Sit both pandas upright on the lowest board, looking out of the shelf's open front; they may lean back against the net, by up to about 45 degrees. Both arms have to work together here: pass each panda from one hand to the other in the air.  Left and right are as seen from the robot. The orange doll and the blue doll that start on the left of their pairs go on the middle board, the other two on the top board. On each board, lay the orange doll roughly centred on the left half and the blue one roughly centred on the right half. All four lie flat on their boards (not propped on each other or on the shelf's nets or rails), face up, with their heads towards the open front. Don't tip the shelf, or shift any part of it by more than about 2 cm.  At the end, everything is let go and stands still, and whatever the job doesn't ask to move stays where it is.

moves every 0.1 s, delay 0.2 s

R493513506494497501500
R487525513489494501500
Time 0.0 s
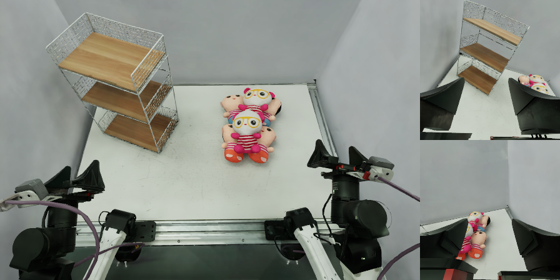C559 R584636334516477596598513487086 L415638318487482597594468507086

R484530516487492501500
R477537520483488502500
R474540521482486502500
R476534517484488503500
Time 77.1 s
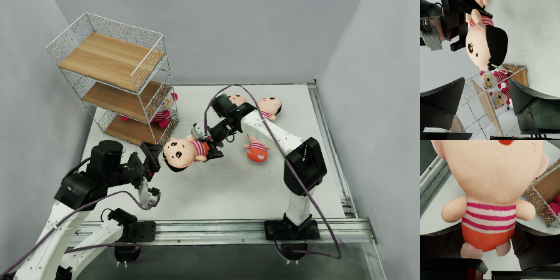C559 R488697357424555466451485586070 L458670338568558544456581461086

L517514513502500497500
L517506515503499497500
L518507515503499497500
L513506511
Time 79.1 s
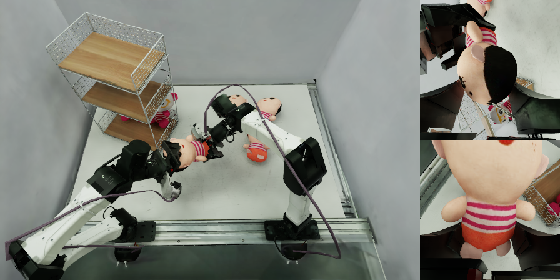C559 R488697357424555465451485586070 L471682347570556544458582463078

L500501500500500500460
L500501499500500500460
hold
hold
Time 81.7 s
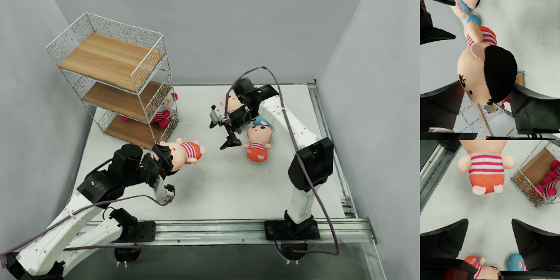C559 R504686368422557475460486591085 L461681343562561550459579455077

R523502506495523489500 L453490483496485506490
R521506506495521489500 L459489485497487505490
R521509507494523489500 L460485488499487504490
R521509509495525489500 L461482490501486504490
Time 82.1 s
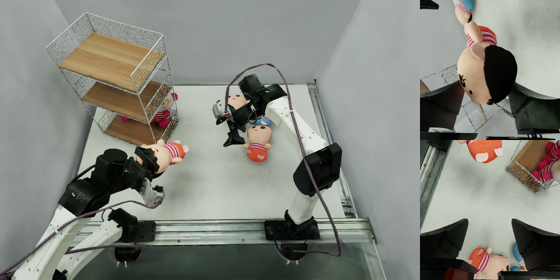C559 R508683369422561485473489596085 L449678339553563556463577448077

R523510509494529489500 L460477495505485503490
R525509510495531489500 L465473497508487502490
R525508512496532490500 L469476500509488502490
R526509513496532490500 L474478501509489502490
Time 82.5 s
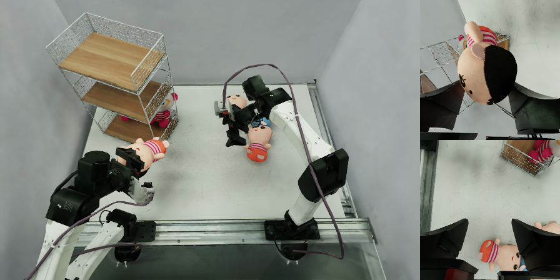C559 R513683371426567499494495600085 L434673338536563568474577442077

R526511512496533491500 L481480503509493501490
R526512512496533491500 L486479504510495501490
R526512511496533492500 L488478507511496501490
R525511512497533493500 L491476508513498501490
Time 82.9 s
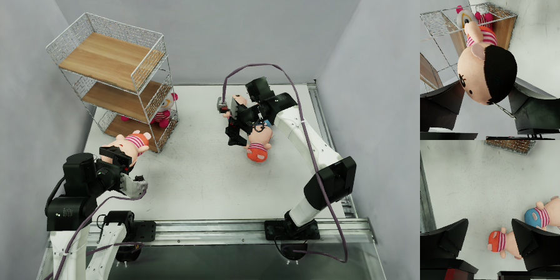C559 R517684372431572512516498599085 L425670338524560576482580442077

R525511511497534493500 L491474511514498501490
R525512510497534494500 L489474513515498501490
R525512510498534495500 L491473517517501502490
R526512509499534495500 L491472519518502502490
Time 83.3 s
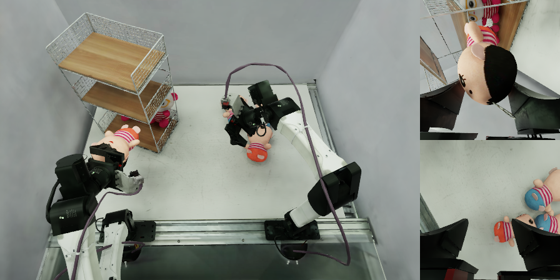C559 R523686374442577528544501590085 L419666340516553583488585448077

R525512509500533496500 L487469524522504502490
R525511509501533496500 L484464528526505503490
R519509508501526497500 L488468524523507503490
R519509507502525497500 L485472524521508504490
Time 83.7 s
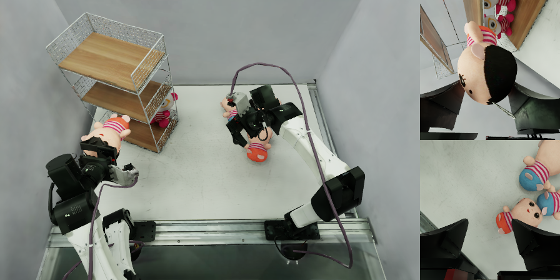C559 R529689375454580539566502575085 L411661345509540591492592461077

R518510506502524498500 L480476523519508504490
R518511505502523498500 L476483522517507503490
R519511504503525498500 L471488521515507502490
R520511505504527498500 L471489520515509502490
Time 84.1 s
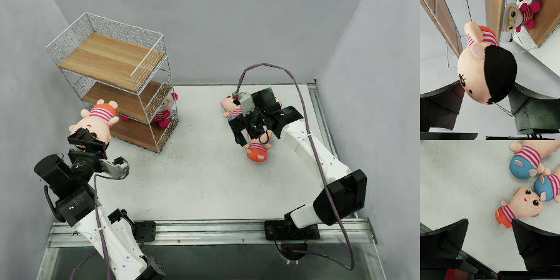C559 R532691375462581545578502563085 L405657350509526596491596475077

R518510504504523498500 L479488515513509502490
R519510505504523498500 L478498511509506499490
R519510506504524498500 L479506508506505497490
R519511505504523498500 L478513506503503495490
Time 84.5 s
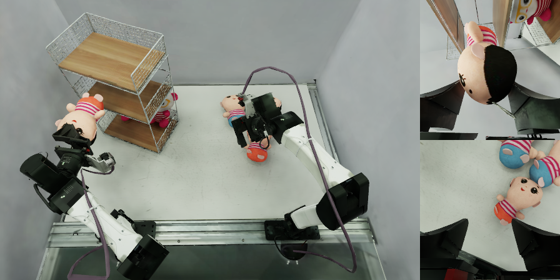C559 R536694374472582551589502546085 L392658356511515598492599485077

R521513503504526498500 L485509504502502496490
R522514503504529498500 L494503503502503497490
R524516502505532499500 L502498501502503499490
R525517503505533499500 L504494499502503501490
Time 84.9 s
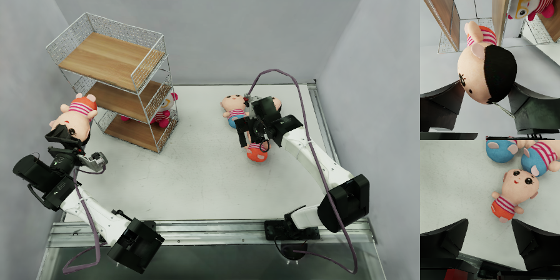C559 R540697374481582554595501532085 L386662357511514598497599486077

R526520503506534499500 L504497498
R526520504508534499500 L504498498
R522521505507527498500 L504498498
R518520505507521498500 L503498498
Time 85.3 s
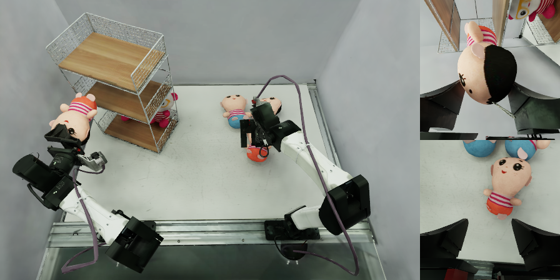C559 R545703373497582557600502503085 L386662358512513598497599487077

R515516507507515497500 L503498499
R513515506506511497500 L503498499
R512513505505509496500 L503499499
R512513505504508496500 L503499499
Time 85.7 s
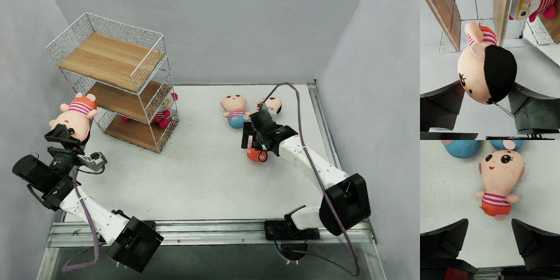C559 R547707373503581558600502492085 L386662357512513598497599488077

R512513504504508496500 L502499499
R513515503503508495500 L502499499
R514516503502508495500 L502499499
R513513503502507495500 L502499499
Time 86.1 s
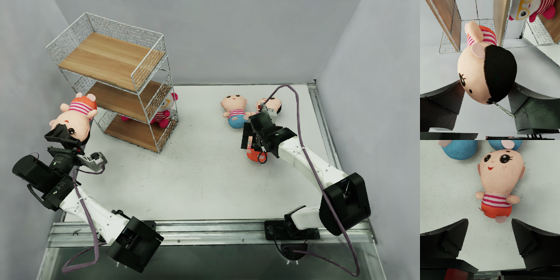C559 R547710373504581559599503489085 L386661357512513598497599488077

R513511503503507495500 L502499499
R512511503502506495500 L502499499
R513511502502506494500
R513510502502506495500
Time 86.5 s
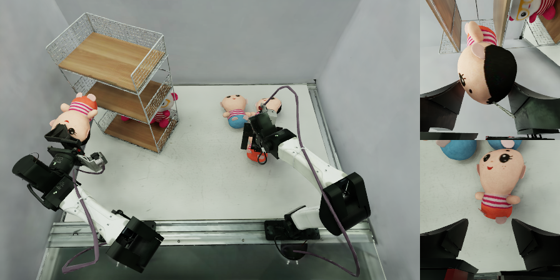C559 R547710373504580559599504489085 L386661357513512598497599488077

R513510502502506494500
R513510502502506494500
R513509502501506494500
R513509502501506494500
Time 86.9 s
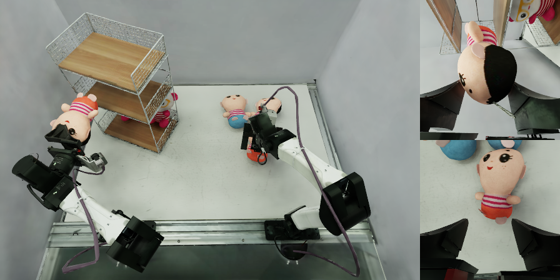C559 R547711374504580560599504489085 L387662357514512598497599488077

R513509502501506494500
R513509502501506495500
R513509502501506494500
R513509502501506494500
R512509501501506494500
R513509502501506495500
R513509502501506494500
R513509502501506494500
R512509501501506494500
R512509502501506495500
R513509502501506495500
R513509502501506495500
R512510501501506494500
R512510501501506494500
R512510501501506494500
R513509502501506494500
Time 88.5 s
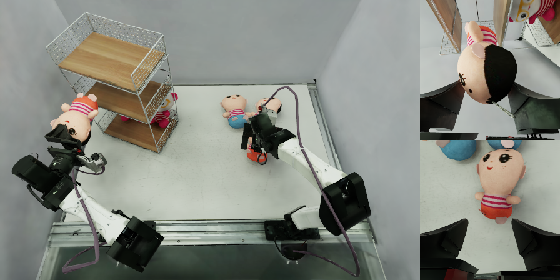C559 R547711374504580560599504489085 L387661357514512598497599488076

R513509502501506495500
R513509502501506495500
R513509502501506494500
R512509501501506494500
R512509501501506495500
R512509502501506495500
R513509502501506494500
R512509501501506494500
R512509501501506494500
R513509502501506495500
R513509502501506495500
R513509502501506494500
R512509501501506494500
R512509501501506494500
R513509502501506495500
R513510502501506495500
R513509502501506494500
R512509501501506494500
R512509501501506494500
R513509502501506495500
R513509502501506495500
R513509502501506494500
R512509501501506494500
R512509501501506494500
R512509502501506495500
R513509502501506494500
R513510502501506494500
R512509502501506494500
R513517509504507495500 L500498515499502500490
R514524516507507496500 L501496530497504501490
R515527519508508497500 L500496535496505501490
R515531515506507496500 L499498541495505500490
R515530512505507495500 L496501541494502500490
R514527509504506495500 L498499536496501502490
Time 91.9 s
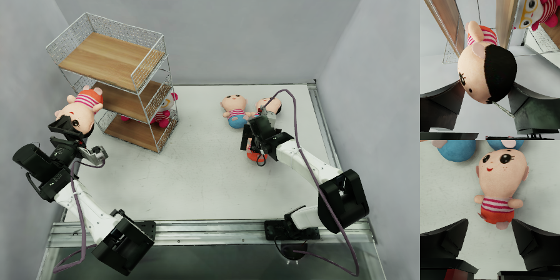C559 R548716376504579562599505487085 L388660366522515596496599485076

R514527506503506494500 L501497540496502503490
R514526506503506494500 L500498541496502502490
R514523506503506495500 L499498538496502502490
R515524505503506495500 L500500540497502502490
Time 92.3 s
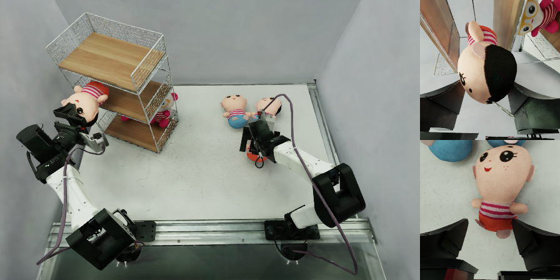C559 R547722377504578562599506487085 L389659377525520595494598481076

R515527503502506495500 L503500541497502502490
R515528502501505494500 L503500539498502502490
R517536495498505493500 L503498542499502502490
R519544487493504492500 L501497542501501502490
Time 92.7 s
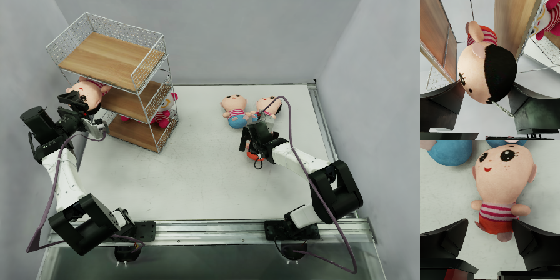C559 R547724380504575566599507486085 L390658391530524592492597477076

R520548481490504492500 L501496539
R519546478488504493500 L504503534502500501490
R516543475488503494500 L509509529501501501490
R513534477490503495500 L509512523
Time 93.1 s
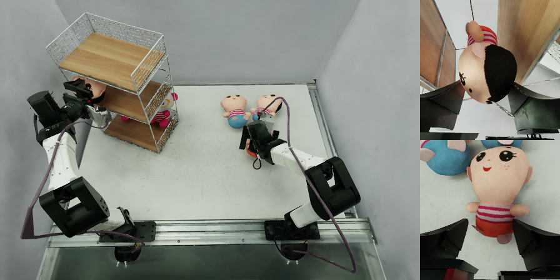C559 R549728382508573568599504484085 L391659402532525591490597477076

R512519485495503496500 L507512519
R512515489496504496500 L504514512501500500490
R512515489496504496500 L503518508500500499490
R512514489497504496500 L503518505
